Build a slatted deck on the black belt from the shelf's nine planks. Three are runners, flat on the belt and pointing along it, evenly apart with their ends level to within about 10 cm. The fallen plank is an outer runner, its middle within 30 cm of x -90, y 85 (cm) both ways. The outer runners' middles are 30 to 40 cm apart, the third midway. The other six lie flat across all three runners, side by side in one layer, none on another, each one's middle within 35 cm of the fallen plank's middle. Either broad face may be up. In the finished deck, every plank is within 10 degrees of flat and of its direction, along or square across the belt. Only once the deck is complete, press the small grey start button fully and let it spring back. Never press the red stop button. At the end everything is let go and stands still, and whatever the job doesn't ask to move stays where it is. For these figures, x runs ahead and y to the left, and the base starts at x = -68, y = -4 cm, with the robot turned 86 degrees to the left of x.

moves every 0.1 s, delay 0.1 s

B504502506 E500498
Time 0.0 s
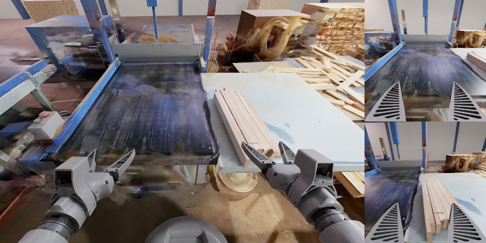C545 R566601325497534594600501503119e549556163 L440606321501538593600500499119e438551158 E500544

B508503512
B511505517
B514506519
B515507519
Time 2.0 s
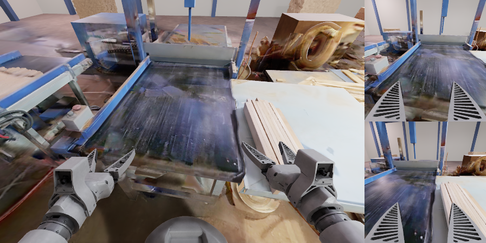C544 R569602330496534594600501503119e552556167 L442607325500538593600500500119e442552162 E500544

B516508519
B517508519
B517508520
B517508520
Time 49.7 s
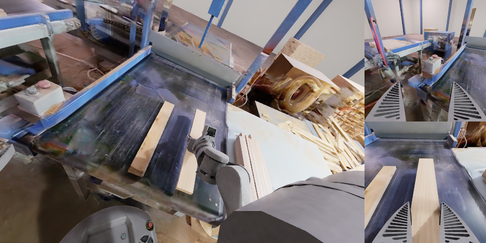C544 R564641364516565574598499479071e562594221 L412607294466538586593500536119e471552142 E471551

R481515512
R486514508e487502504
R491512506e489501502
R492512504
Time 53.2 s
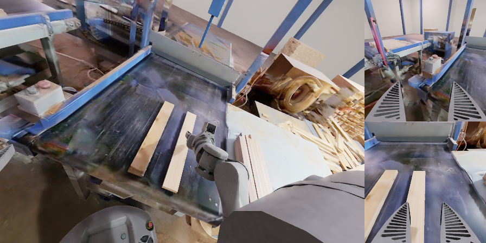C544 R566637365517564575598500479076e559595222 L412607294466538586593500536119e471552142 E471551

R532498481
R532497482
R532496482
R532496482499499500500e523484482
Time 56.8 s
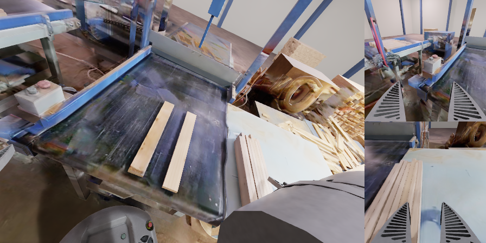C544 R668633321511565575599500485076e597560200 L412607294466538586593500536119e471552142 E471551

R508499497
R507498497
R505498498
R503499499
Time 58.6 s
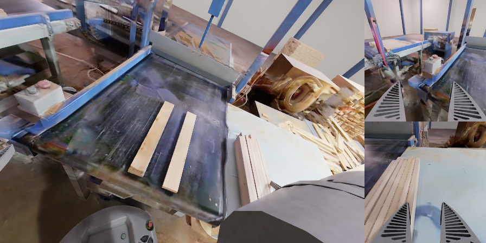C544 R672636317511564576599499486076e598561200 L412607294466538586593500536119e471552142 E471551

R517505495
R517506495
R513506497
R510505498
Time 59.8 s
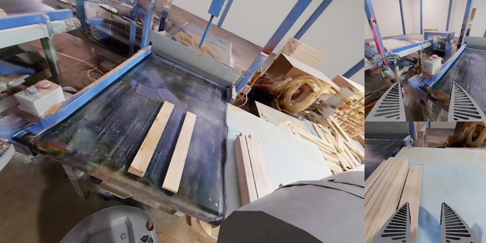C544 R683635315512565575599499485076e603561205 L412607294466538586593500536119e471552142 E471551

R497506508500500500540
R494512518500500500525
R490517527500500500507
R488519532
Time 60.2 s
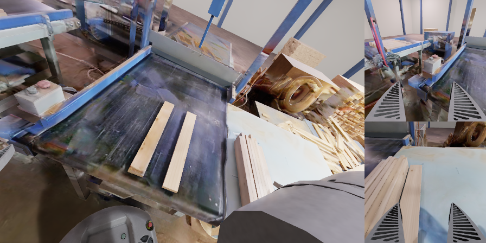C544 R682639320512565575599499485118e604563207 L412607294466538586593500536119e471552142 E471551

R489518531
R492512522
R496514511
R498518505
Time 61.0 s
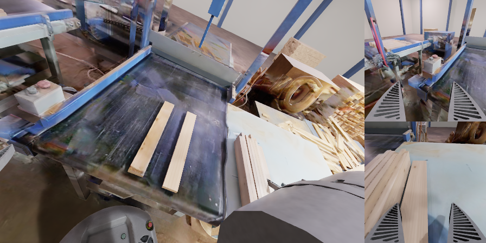C544 R678649329512565575599499485118e604570214 L412607294466538586593500536119e471552142 E471551

R505503501
R506503500
R505503500
R500504500
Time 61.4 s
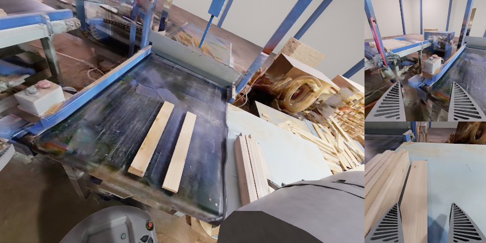C544 R680650329511565576599500486119e604571215 L412607294466538586593500536119e471552142 E471551

R497505501
R495506501
R494507501
R496505501
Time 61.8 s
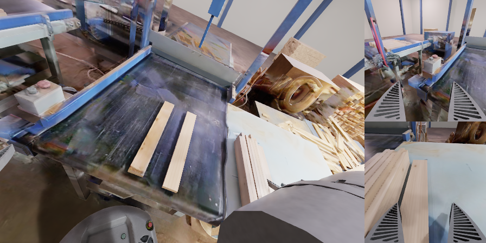C544 R679651329512565575599499485119e604571215 L412607294466538586593500536119e471552142 E471551

R497503502
R498502502
R498502502
R498502501
R498502501
R499501501
hold
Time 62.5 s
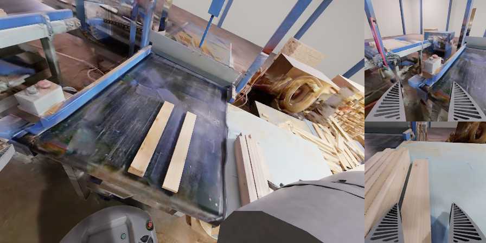C544 R678651329512565575599499485119e603571215 L412607294466538586593500536119e471552142 E471551

hold
R500500500500500500460
R500501500500500500460
R501501499500500500460
R501500499500500500460
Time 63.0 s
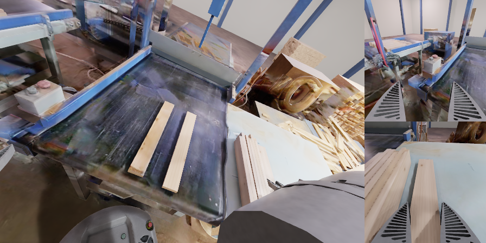C544 R678651330511565575599499486073e603571215 L412607294466538586593500536119e471552142 E471551

R501500498500500500460
R500500499500500500460
R500500499500500500460
R500490499
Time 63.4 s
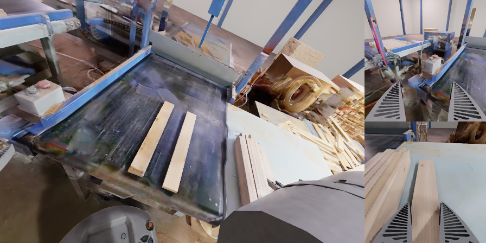C544 R678651330512564576599499486070e603571214 L412607294466538586593500536119e471552142 E471551

R500480499
R503464498
R503455497
R502455497
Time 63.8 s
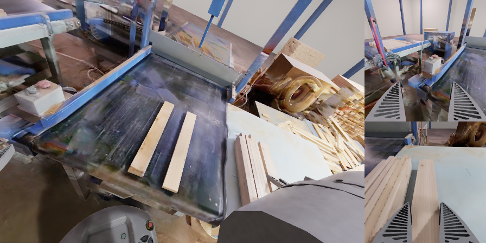C544 R678641330511564576599500486070e604567212 L412607294466538586593500536119e471552142 E471551

R501460497
R501478497
R501493497
R501498498
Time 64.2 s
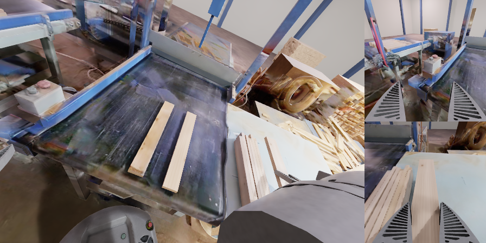C544 R678629330511565576599499486070e606561208 L412607294466538586593500536119e471552142 E471551

R501497500
R502497500
R502497500
R501498500
R501499500
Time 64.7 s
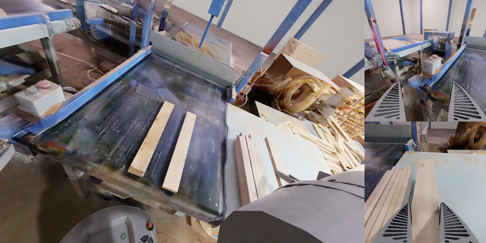C544 R678629329511565575599499486070e606561208 L412607294466538586593500536119e471552142 E471551

hold
R496499502
R491499504
R481500507
R472502510499501501490
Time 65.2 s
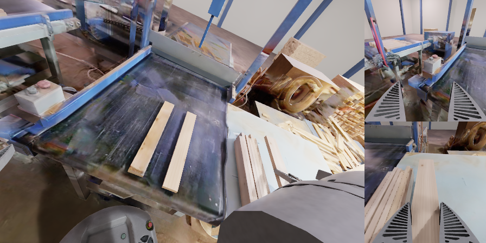C544 R676628331512564576599499485070e605561207 L412607294466538586593500536119e471552142 E471551

R466503512
R464503512
R463502513
R463502515500501501490
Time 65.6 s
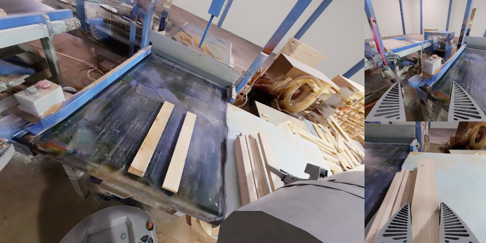C544 R663628335512565575599499485070e602562205 L412607294466538586593500536119e471552142 E471551

R463501515
R463501515
R463501515501501500490
R463501515
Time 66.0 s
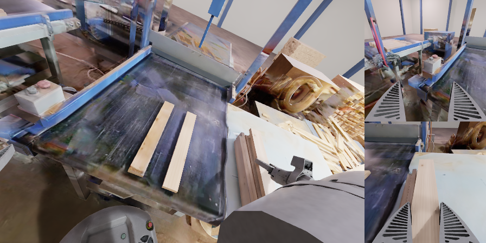C544 R650628340514565575599499483070e598565204 L412607294466538586593500536119e471552142 E471551

R462500516
R464500516
R463500516
R463500516500501501490
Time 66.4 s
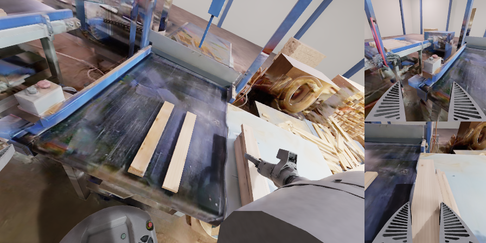C544 R634629346514565575598499482070e594570205 L412607294466538586593500536119e471552142 E471551

R463500516
R462499517
R463499517
R463498517
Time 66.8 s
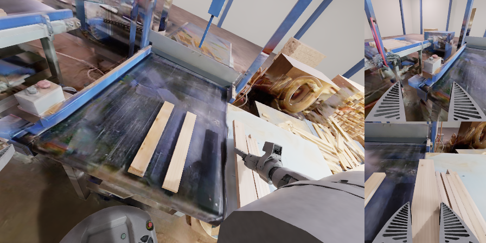C544 R622629350515566574598499481070e591576208 L412607294466538586593500536119e471552142 E471551

R463498517501501500490
R463497518
R463497518
R464499517
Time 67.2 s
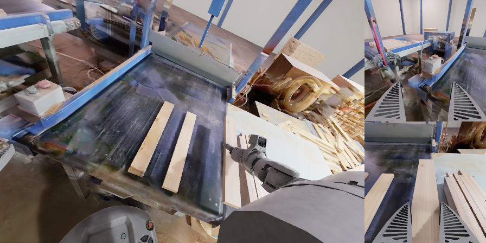C544 R606630356517566574598498479070e586583214 L412607294466538586593500536119e471552142 E471551

R468509516
R474518514
R488526509
R496529505501501500490
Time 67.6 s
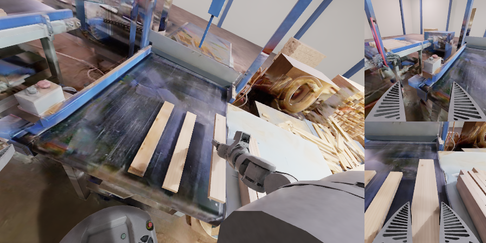C544 R596635360516565574598499480070e582587217 L412607294466538586593500536119e471552142 E471551

R499520502
R499517500
R499518501
R498519500
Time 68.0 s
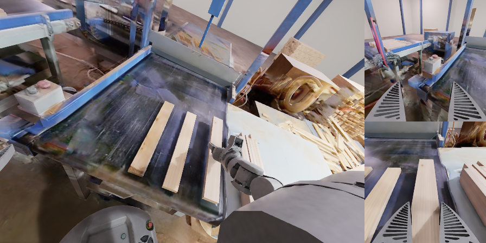C544 R596644361516565574598499479070e581587216 L412607294466538586593500536119e471552142 E471551

R499514501
R498511501
R498509501
R498508501
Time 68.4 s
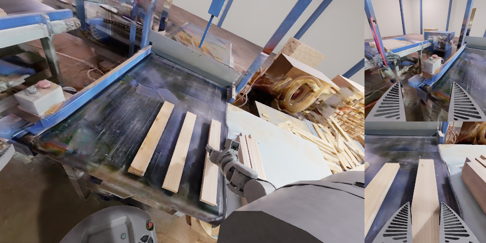C544 R596650361517565574598499479070e580587215 L412607294466538586593500536119e471552142 E471551

R498507501
R498506501
R497505501
R497505501
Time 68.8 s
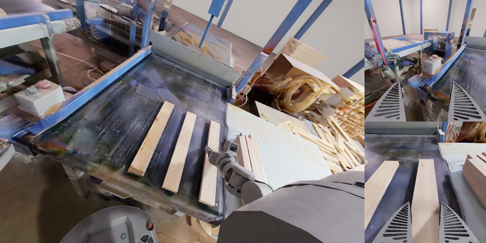C544 R596652361517565574598499479070e580587215 L412607294466538586593500536119e471552142 E471551

R497505501
R498503502
R498501502
R497499502
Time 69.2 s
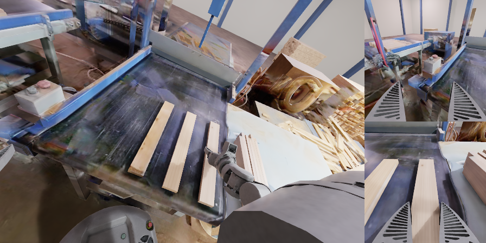C544 R597654360517565574598499479070e580587215 L412607294466538586593500536119e471552142 E471551

R497499502
R497499502
R498499502
R498499502
R499499501
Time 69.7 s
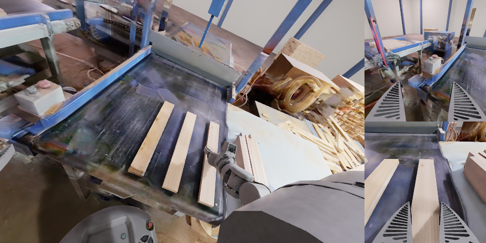C544 R596654360516565574598499479070e580587215 L412607294466538586593500536119e471552142 E471551

hold
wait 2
R500500500500500500514
R500500500500500500507
R500500500500500500506
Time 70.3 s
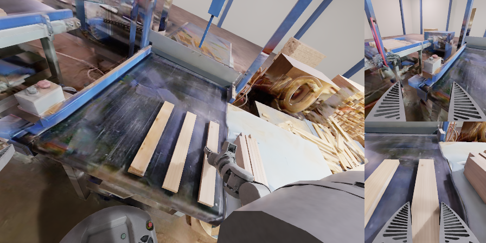C544 R596654361516565574598499479072e580587215 L412607294466538586593500536119e471552142 E471551

hold
hold
hold
R500493500
R500485500
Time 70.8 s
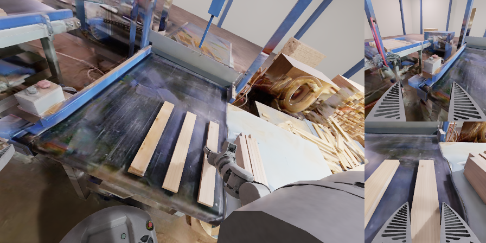C544 R596653361516565574598499480075e580587215 L412607294466538586593500536119e471552142 E471551

R501469499
R501457498
R507457496
R513462493
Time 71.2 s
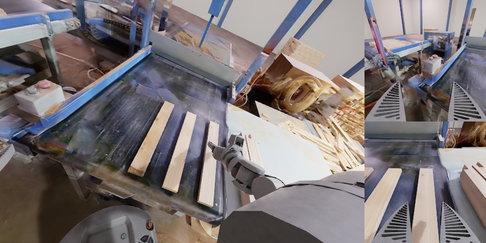C544 R596639361516565574598499480075e581587216 L412607294466538586593500536119e471552142 E471551

R522477488
R528491484500499500500
R531501480
R535505479
